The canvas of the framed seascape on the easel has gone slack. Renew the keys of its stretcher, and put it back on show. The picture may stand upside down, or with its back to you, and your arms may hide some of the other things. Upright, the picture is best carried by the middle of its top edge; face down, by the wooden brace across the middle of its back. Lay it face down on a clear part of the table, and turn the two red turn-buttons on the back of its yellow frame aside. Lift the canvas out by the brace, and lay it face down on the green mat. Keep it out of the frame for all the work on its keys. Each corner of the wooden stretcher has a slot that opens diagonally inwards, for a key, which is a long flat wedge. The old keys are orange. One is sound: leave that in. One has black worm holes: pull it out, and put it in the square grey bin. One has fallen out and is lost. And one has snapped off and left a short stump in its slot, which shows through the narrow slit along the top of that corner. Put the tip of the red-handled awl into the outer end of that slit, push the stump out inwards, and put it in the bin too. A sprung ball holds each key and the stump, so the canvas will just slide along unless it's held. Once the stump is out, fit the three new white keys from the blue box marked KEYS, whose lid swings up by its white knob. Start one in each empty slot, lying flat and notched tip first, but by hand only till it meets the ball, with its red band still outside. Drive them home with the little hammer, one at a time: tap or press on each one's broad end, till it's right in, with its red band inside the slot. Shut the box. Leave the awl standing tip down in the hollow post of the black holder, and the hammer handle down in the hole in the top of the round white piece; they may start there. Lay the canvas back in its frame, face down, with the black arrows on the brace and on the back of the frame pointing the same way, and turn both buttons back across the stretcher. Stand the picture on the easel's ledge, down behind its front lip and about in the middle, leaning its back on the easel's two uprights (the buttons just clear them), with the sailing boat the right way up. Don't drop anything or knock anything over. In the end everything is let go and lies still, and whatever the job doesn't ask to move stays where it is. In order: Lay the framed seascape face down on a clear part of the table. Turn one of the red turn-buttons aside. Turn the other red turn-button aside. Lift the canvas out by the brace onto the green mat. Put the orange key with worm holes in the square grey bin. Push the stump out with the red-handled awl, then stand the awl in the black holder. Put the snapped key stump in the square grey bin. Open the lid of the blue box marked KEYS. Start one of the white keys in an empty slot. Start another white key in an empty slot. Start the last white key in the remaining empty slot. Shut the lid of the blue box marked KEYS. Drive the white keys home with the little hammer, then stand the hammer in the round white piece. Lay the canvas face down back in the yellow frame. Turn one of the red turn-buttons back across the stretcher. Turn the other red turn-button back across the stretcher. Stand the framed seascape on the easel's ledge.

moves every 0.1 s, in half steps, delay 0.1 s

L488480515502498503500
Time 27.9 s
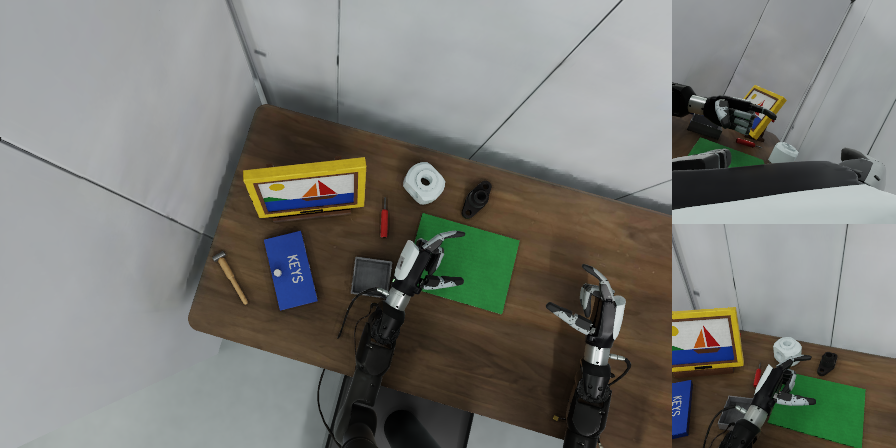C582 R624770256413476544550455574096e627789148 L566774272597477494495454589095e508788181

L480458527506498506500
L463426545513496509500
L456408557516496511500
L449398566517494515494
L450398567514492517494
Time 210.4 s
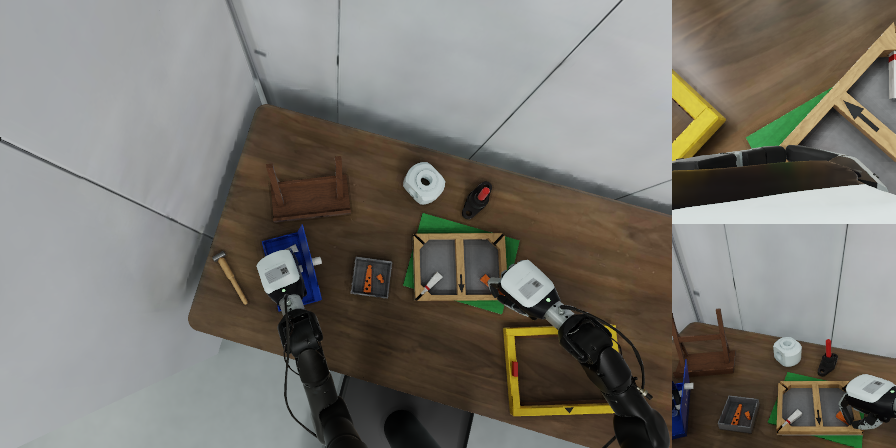C582 R593793251470590469431502572000e654765184 L474801267534594508479499598017e496786183

R496480512507500503500 L494504499500500500488
R495480510507500503500 L495502496500500500490
R496480509507500503500 L496504498500500500490
R495478510507498503500 L498504497500500500490
R496480512506500501500 L498504497
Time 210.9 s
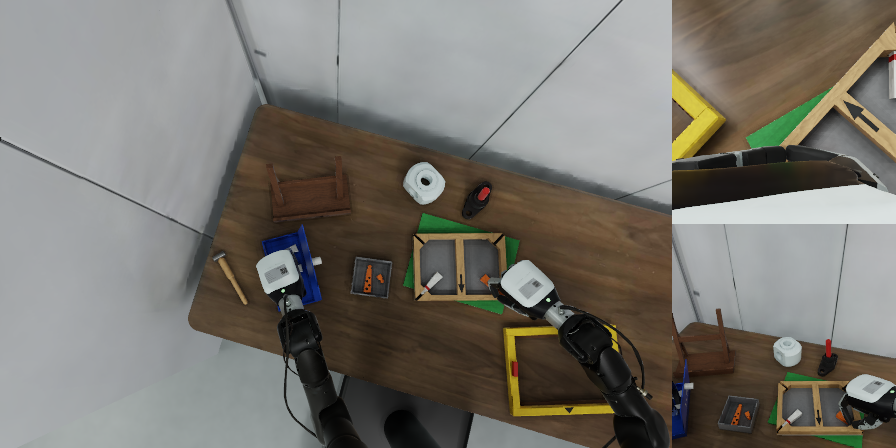C582 R593793251470590469431502572000e654765184 L473801267534594508479499598015e495786183

R498480511506500501500 L496504498
R495478510507500503500 L495502496
R496480509507498503500 L496502498
R495480510506498501500 L498504497
R496480512506500501500 L498504497
R495478510507500503500 L498504497
R496480509507500503500 L496502498
R498480511506500501500 L496504498
R496480512506500501500 L496504498
R496480512507500503500 L498504497
R496480509507500503500 L498504497
R496480509506498501500 L496480498
R495480510506498501500 L496456498
R496478512507500503500 L494424502503506501490
R495478510507500503500 L489396512510512501490
R495480510507500503500 L485382517514522500490
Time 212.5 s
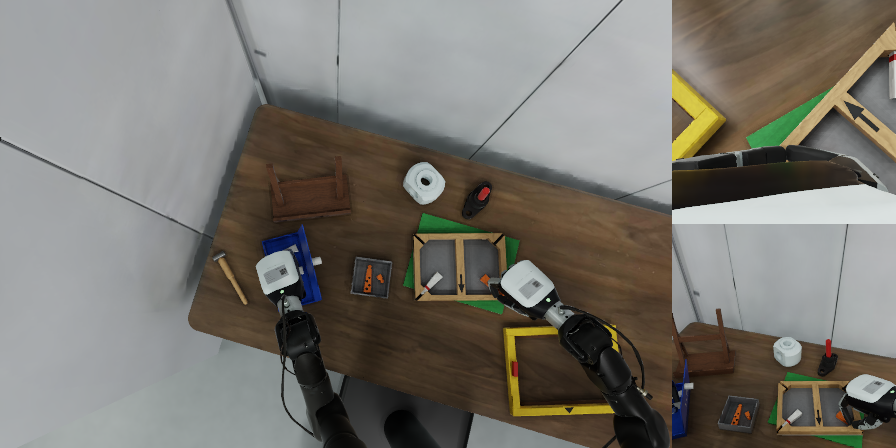C582 R593793251470590469431502572000e654765184 L475793267538592507482500598015e491784186

R496480512506500501500 L472386508512530507490e340420503
R495480510506498501500 L480402506510532508490
R495480510507500503500 L494412509509532504490
R498480511507500503500 L515434509506530501490
R496480509506498501500 L530448509502526499490
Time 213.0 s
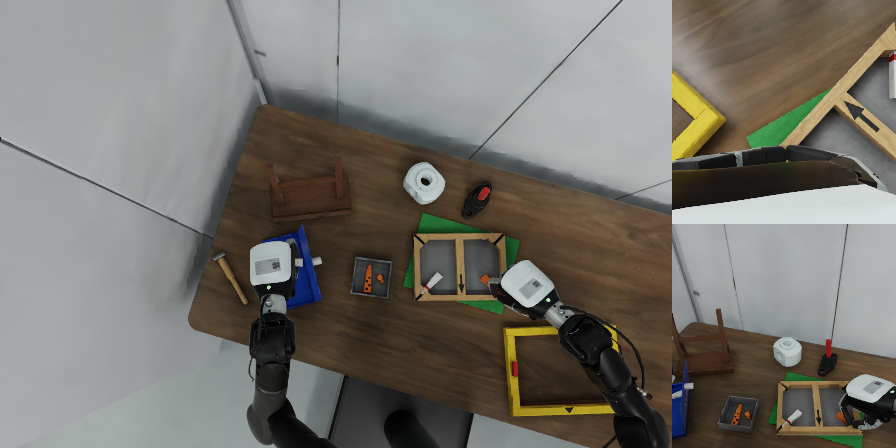C582 R593793251470590469431502572000e654765184 L476770270542591505508491599015e464770188

R495480510506498501500 L549466509499524498490
R496478512507500503500 L563478510499524498490
R496478512507500503500 L552488507499518498490
R495480510507500503500 L555500505501514497490e494488513
R495480510506500501500 L564510504500514496490e502496511
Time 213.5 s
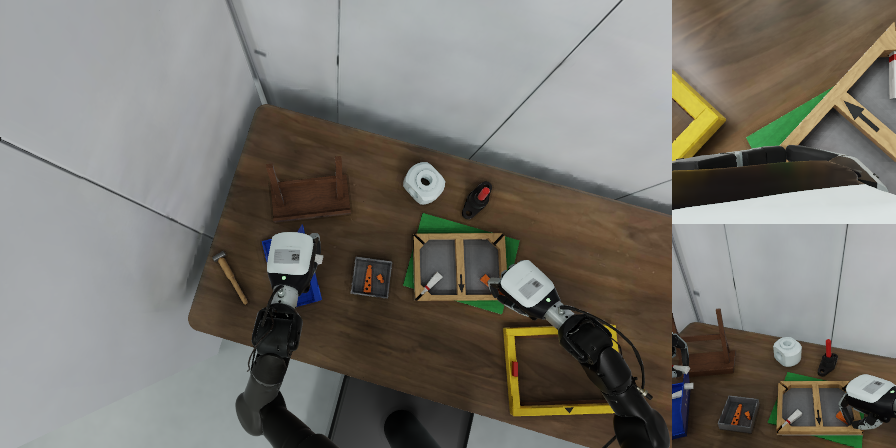C582 R593793251470590469431502572000e654765184 L488765272544590497526491596015e460764194

R495480510506498501500 L575518502501516497490
R495478510507500503500 L576520504501514497490
R498478511507500503500 L580524503500514496490
R496480509507498503500 L579524502500514496490
R495480510506498501500 L579526502500512496490
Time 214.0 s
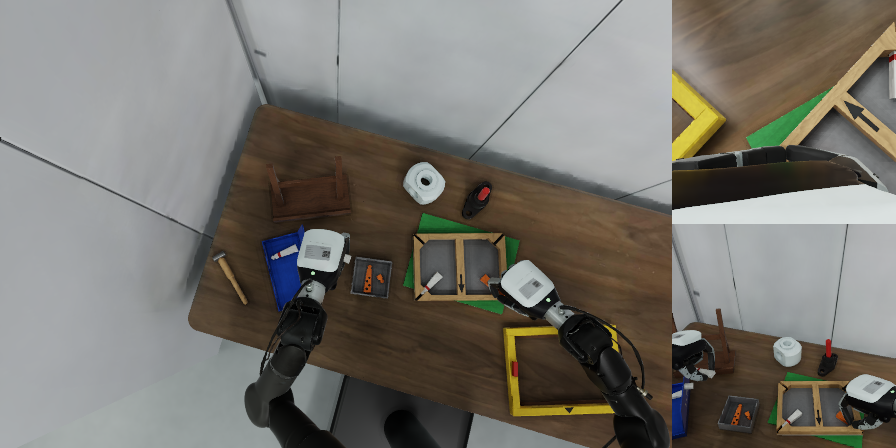C582 R593793251470590469431502572000e654765184 L503770272544589491536492593015e465767197

R496480512506500501500 L579528502498512497490
R496478512507500503500 L579528502498512497490
R495480510507500503500 L579526502499510498490
R496480509506500501500 L578528500498510501490
R495480510506498501500 L580528499496510500490
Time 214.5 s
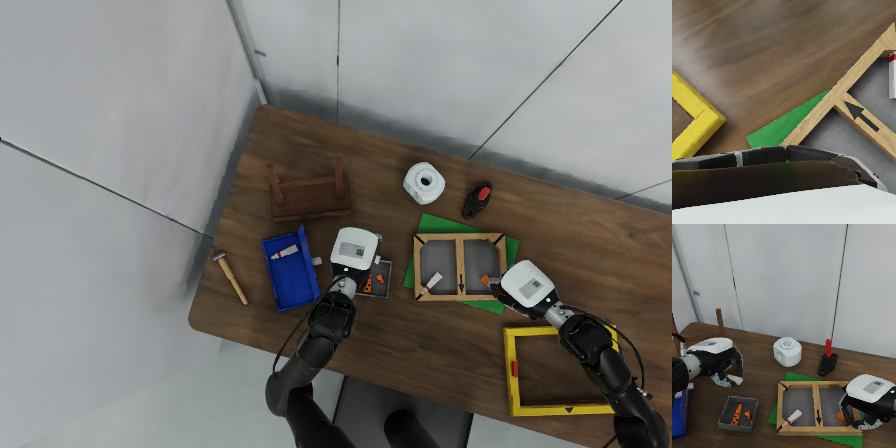C582 R593793251470590469431502572000e654765184 L520777273543589486544493590015e474772201

R495480510507498503500 L580528499497512502490e566524517
R496480512507500503500 L581528500497512502490e571524514
R495480510507500503500 L583528497496514500490
R495478510506500501500 L585526496497516502490
R495478510506500501500 L582524498500518504490
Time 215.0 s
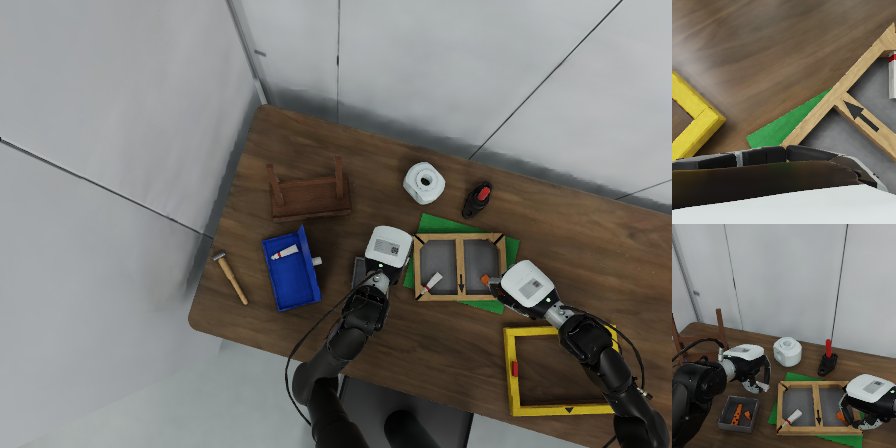C582 R593793251470590469431502572000e654765184 L537784273539590480551497586015e488776205

R496480512507500503500 L580522499504518502490
R495480510507498503500 L578518500504520502490e555510508
R495480510507498503500 L570516498502518503490e551506510
R495478510507500503500 L564510500502516503490
R495478510507500503500 L543504501501510502490
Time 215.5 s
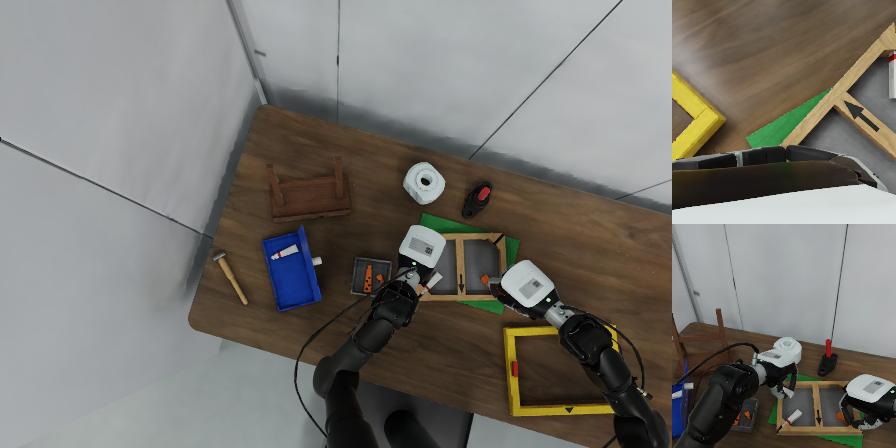C582 R593793251470590469431502572000e654765184 L554789273532592476563498577015e498778207

R495480510506498501500 L532506501503510501490
R495480510506498501500 L527510502504508502490
R496480512507500503500 L525512498502508503490
R495480510507500503500 L519508497
R496480509506500501500 L510508501
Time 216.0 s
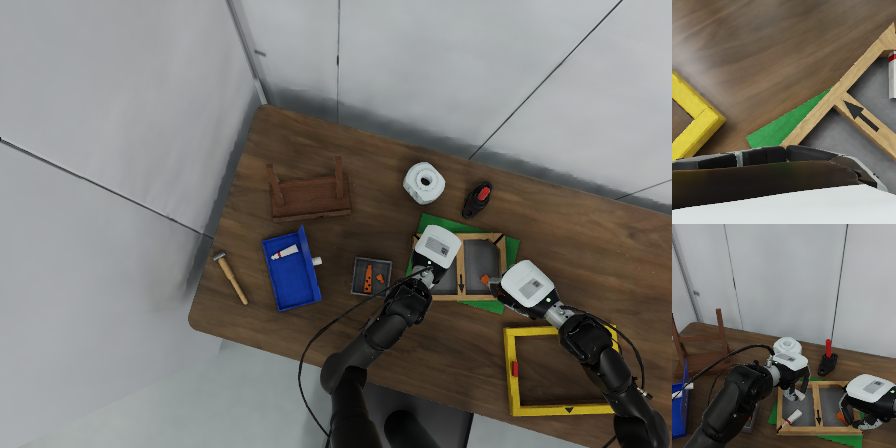C582 R593793251470590469431502572000e654765184 L560791273528593475568499573015e502777208

R495478510506498501500 L506512501
R496480512507498503500 L503516501
R495480510507500503500 L503518498
R495480510507500503500 L502520496
R495480510506500501500 L502514496
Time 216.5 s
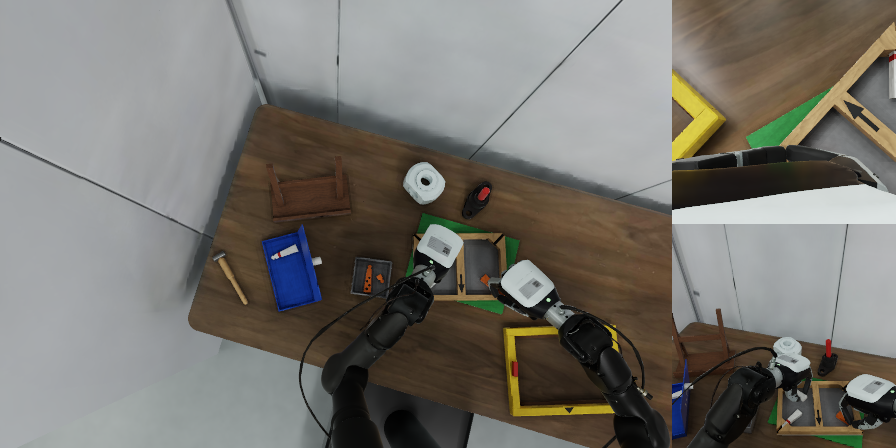C582 R593793251470590469431502572000e654765184 L561794273528593476569498572015e502778208

R495480510506500501500 L501508497
R495478510507500503500 L502504499
R496478509507498503500
R495478510507498503500
R496480512506500501500
R495480510506500501500
R495480510507500503500
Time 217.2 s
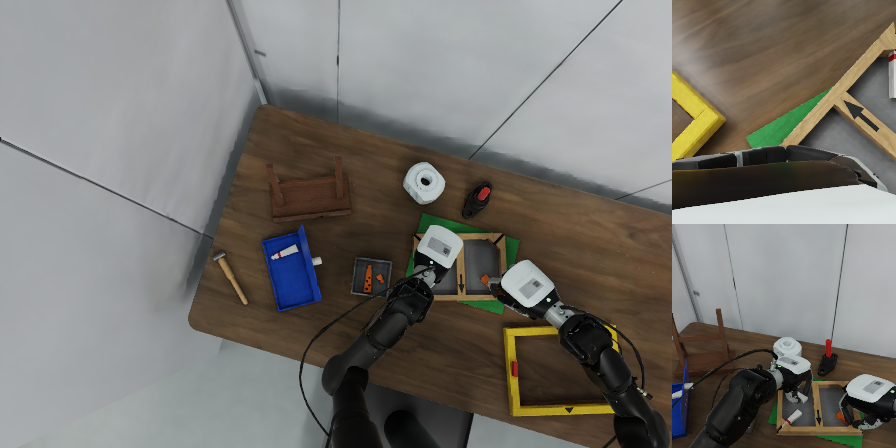C582 R593793251470590469431502572000e654765184 L562795273528593475569499572015e502778207

R496480509507498503500
R498480511506498501500
R496480512506500501500
R495480510507500503500
R495480510507500503500
R496480509506498501500
R493490514509500504500 L492510503501504502490
R490500518514502503500 L487518506503506505490
R493506512509500504500 L485518507502504506490
R492508503 L482510509
R500506500503500501500 L488504508
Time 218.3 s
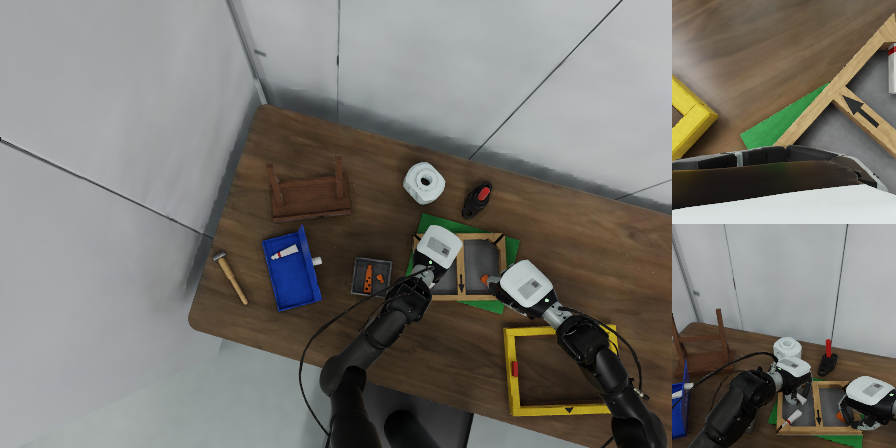C582 R593796252469591472432499573000e653766182 L561798274525594476571499570015e501778207

R506504498502500499500 L493502507
R504498502 L498504504
R499496503 L498506501
R499496503 L497506502
R499496503 L493506504
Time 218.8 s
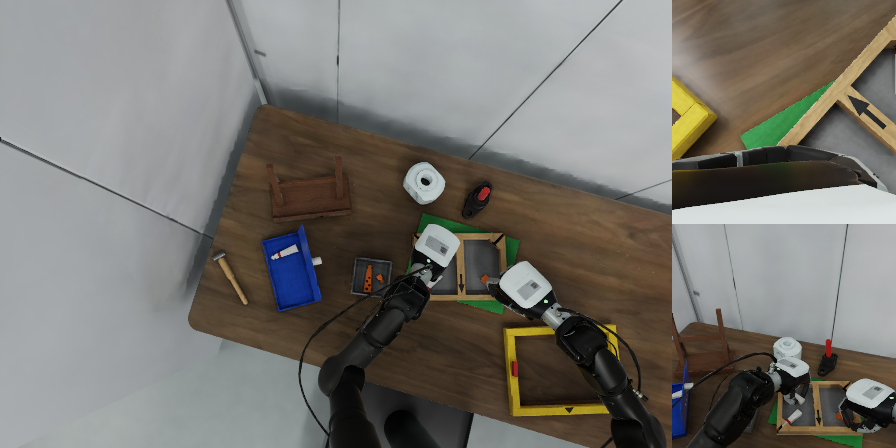C582 R593797252469591472432499573000e653767181 L560799274525594476571499570015e501778207

R499496503 L495508503
R499496503e509490506 L498508501
R499496503e509490506 L496504500
R502496503 L491502501
R501496502 L489500505
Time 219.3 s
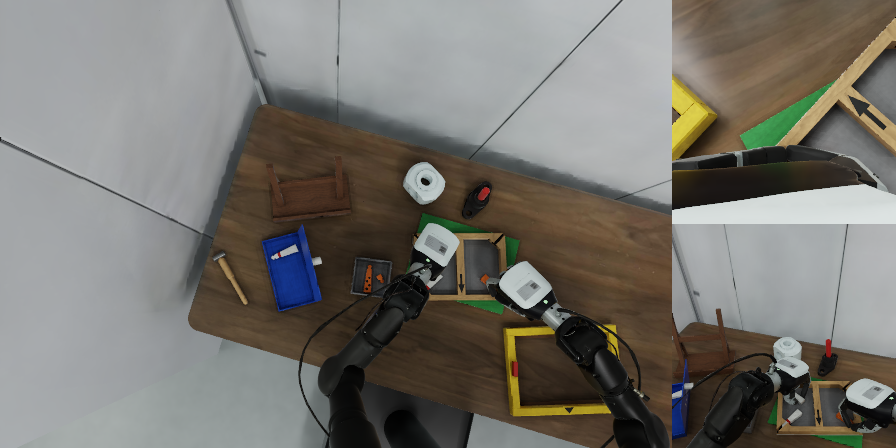C582 R593797252470591473431499572000e654766181 L560799275525594477571498570015e500778207

R501496502 L487500506
R502496503 L485498510
R501496502 L483498514e481490512
R501496502 L485500510e483490511
R501496502 L488500508
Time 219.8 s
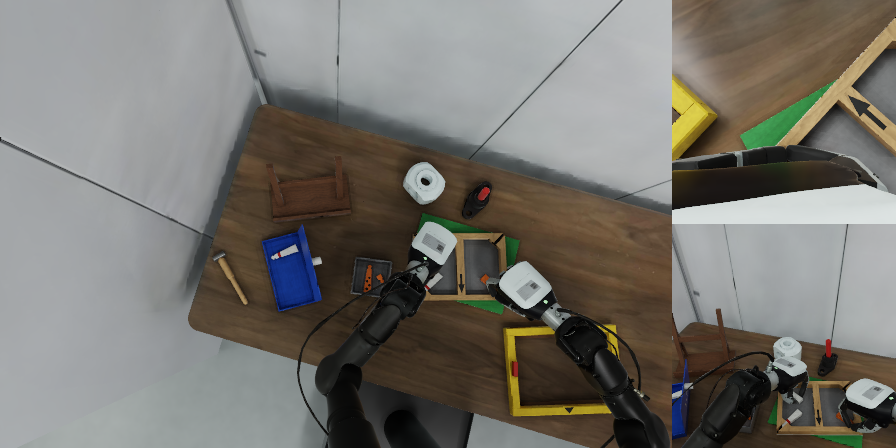C582 R593797252470591473431499572000e654766182 L558799276525594476572499570015e499777208

R501496502 L495498503
R501496502 L495498503
R501496502 L495498503
R501496502 L495498503
R501498502 L495500503
R499498503 L497500502
